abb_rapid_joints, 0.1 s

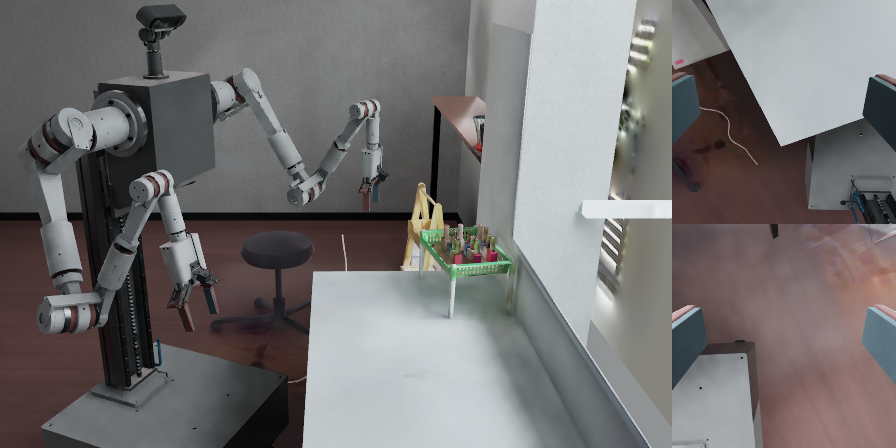R joints 124 -67 -83 -117 28 137 9, 448 -418 246, 24 -1 -97, -4 -100 0, 78. L joints -120 -87 102 -114 -12 143 -19, 522 411 263, 0 2 -100, 1 -100 -2, 78. Torso joints 601. Base. Camera 1225 -1487 943, -37 86 -34, 92 40 0
T_ROB_R: MoveAbsJ [123.8,-67.0,-83.0,-117.5,28.0,137.4,8.9], vmax, fine, tool0;
T_ROB_R: g_MoveTo 78.2;
T_ROB_L: MoveAbsJ [-120.4,-87.0,101.7,-114.1,-12.4,143.3,-19.1], vmax, fine, tool0;
T_ROB_L: g_MoveTo 78.2;
Set_torso [601.0];
Set_base [0.0,0.0,0.0];

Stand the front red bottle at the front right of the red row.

Set_base [9.9,-2.4,-0.1];
